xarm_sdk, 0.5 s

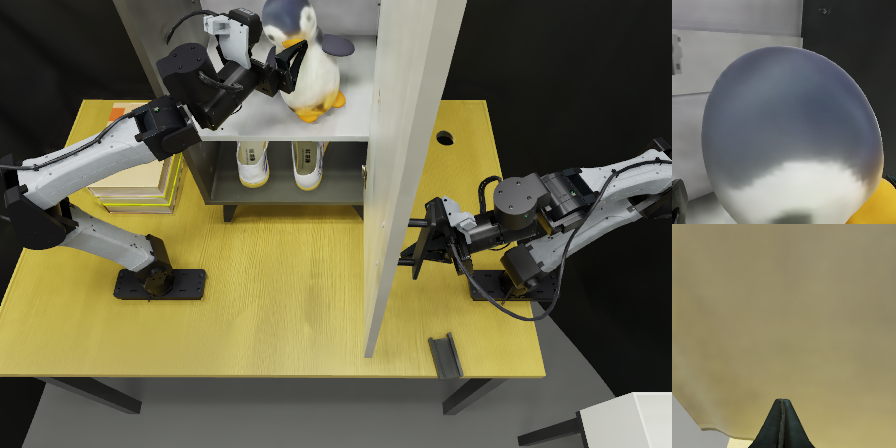R -75 -118 324, -16 93 -34, 99 17 0, 0. L 240 98 492, 82 -57 11, -57 -82 6, 94. Camera -414 0 998, 51 0 -86, 0 -100 0
right.set_servo_cartesian([-75.0, -118.2, 324.2, -179.2, -70.2, 98.8])
right.set_gripper_position(0)
left.set_servo_cartesian([240.0, 98.2, 491.8, 29.2, -83.0, 115.9])
left.set_gripper_position(811)

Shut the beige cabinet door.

right.set_servo_cartesian([-78.2, -107.3, 325.6, -178.9, -70.0, 99.3])
left.set_servo_cartesian([202.3, 120.8, 486.4, 31.7, -83.4, 113.2])
